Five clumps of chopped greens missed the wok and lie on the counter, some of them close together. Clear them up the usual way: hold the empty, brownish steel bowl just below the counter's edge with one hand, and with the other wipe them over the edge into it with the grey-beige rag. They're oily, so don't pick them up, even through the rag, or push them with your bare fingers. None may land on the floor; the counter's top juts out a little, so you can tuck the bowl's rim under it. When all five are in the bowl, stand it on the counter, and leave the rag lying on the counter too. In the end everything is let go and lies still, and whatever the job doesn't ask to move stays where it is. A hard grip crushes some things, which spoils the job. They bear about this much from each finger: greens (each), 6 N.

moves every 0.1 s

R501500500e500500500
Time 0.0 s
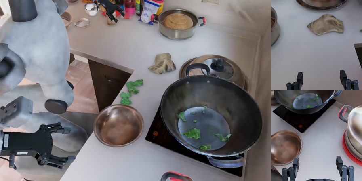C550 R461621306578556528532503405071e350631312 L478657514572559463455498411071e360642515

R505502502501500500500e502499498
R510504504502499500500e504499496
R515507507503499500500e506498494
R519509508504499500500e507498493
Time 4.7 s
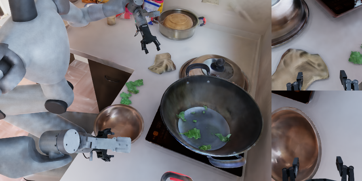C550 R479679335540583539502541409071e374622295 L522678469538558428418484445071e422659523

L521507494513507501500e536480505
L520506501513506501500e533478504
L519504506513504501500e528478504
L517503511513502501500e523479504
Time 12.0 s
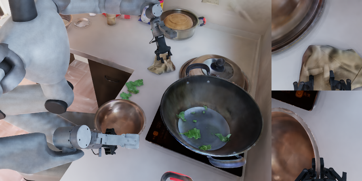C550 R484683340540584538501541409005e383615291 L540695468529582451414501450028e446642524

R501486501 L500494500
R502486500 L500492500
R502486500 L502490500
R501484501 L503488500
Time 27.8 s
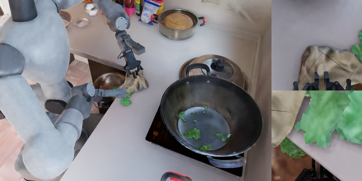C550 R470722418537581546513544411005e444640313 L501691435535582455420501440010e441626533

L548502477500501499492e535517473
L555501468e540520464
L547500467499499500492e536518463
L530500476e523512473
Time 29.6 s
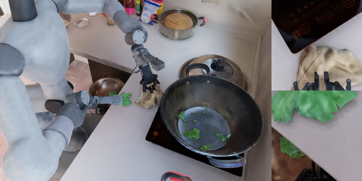C550 R465722409537581546514544411005e437635305 L521693412536582455421501439009e462635513

R493500487 L491505487e507495493
R494499487 L494502488
R494500486 L493502487
R494500486500499500496 L492503488
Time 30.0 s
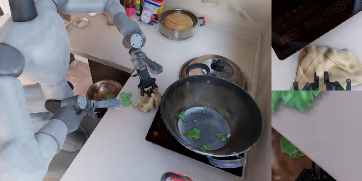C550 R463722403536581546514544411005e432632301 L518693407536582454421501439009e464635510

R493500486 L491504490500501501492
R494499487 L487505495e501497500
R494500487 L485506500e499496504
R496500492 L486504504
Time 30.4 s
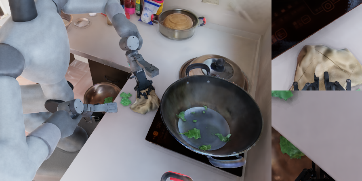C550 R461722398536581546515544411005e428629298 L514694405535582454420500440009e465635509

R498500497 L486504506
L486504507
L484505507
L484505507
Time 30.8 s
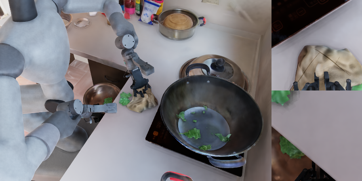C550 R460722397536581546515544411005e427629297 L510694406535581454420500440009e463634512

L483504507
L484504508
L484505507
L484505507
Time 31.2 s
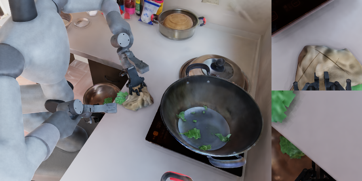C550 R460722397536581546515544411005e427629297 L505694409535581454420500440009e460635515

L483505507
L483504508
L483504508
L489504505
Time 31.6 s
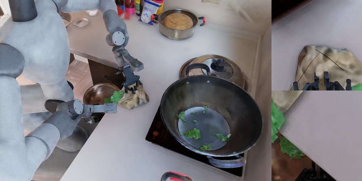C550 R460722397536581546515544411005e427629297 L500694412535581454420500440009e457634519

L490505504
L488504505
L488504505
L489504505
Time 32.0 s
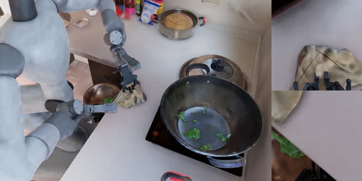C550 R460722397536581546515544411005e427629297 L497694413535581454420500440009e456634520

L489504505
L489504505
L491504504
L491504503
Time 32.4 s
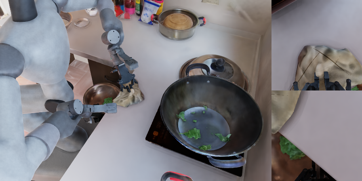C550 R460722397536581546515544411005e427629297 L494694414535581454420500440009e454634522

L491504504
L491504504
L492504504
L492504503
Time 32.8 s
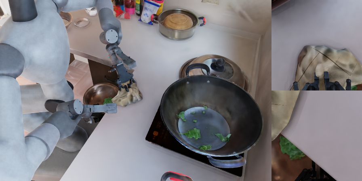C550 R460722397536581546515544411005e427629297 L492694415535582454420500440009e453634523

L494502502
L497501501
L498500501
L499498501
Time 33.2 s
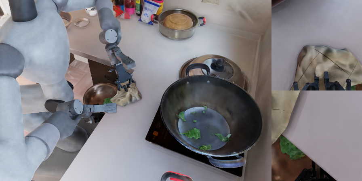C550 R460722397536581546515544411005e427629297 L491694415534582454420499440009e453634523

L500497500
L501497500
L502496500
L502496500
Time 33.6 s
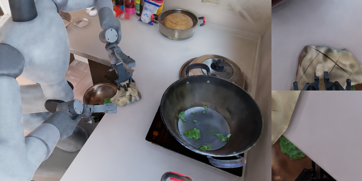C550 R460722397536581546515544411005e427629297 L491693415534582454420499440009e453633523

L502496500
L501496499
L501496499
L501496499
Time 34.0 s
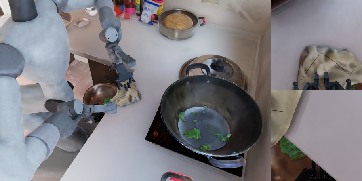C550 R460722397536581546515544411005e427629297 L491692415534582454420499440009e453633523

L501496500
L501497500
L501498500
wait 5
L503500500e500499500
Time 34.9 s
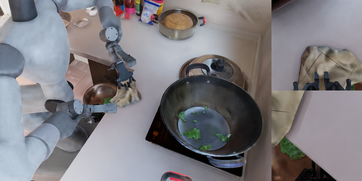C550 R460722397536581546515544411005e427629297 L492691415534582454420499440009e453633523

L511501502e500497501
L522502505499500500492e500494502
L532504510499500499492e500492503
L539505517e499490504
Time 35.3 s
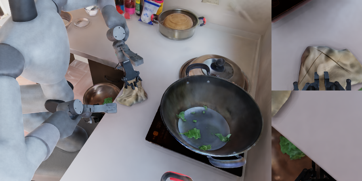C550 R460722397536581546515544411005e427629297 L501692417534581452419499441009e454630523

L542505522500500499492e500489504
L542503526e499488505
L540503529501500500492e499488504
L536502530502500500492e500490503
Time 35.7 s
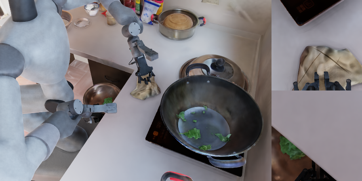C550 R460722397536581546515544411005e427629297 L517692427534581452418500442009e454626525

L530501529502500501492e499491503
L521501524e499493502
L513501517e499496502
L505501508e500498501
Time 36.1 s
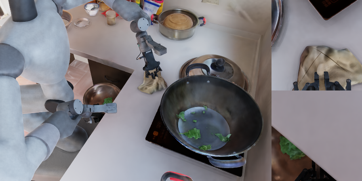C550 R460722397536581546515544411005e427629297 L525692435533582453418500442009e453623526

L501501502
L500502501
L499502501
L499502501
L499502501
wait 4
R499500505499498500496
